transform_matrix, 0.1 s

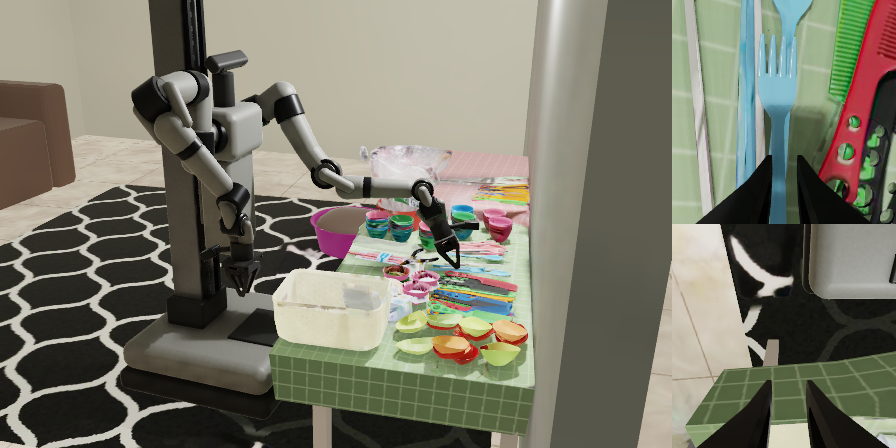R 168 -282 79, 0 -1 -100, 1 100 -1, 21. L 618 194 22, 47 -7 -88, 20 -96 19, 15. Camera 910 -1657 821, -32 88 -34, 94 34 0
right matrix: -1.000 0.013 0.002 0.168 0.013 1.000 -0.007 -0.282 -0.002 -0.007 -1.000 0.079; gripper: 0.021
left matrix: 0.858 0.204 0.472 0.618 0.269 -0.960 -0.074 0.194 0.438 0.190 -0.879 0.022; gripper: 0.015

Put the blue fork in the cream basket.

right matrix: -1.000 0.013 0.003 0.168 0.013 1.000 -0.007 -0.282 -0.003 -0.007 -1.000 0.079
left matrix: 0.877 0.204 0.434 0.610 0.256 -0.965 -0.064 0.190 0.406 0.167 -0.899 0.020
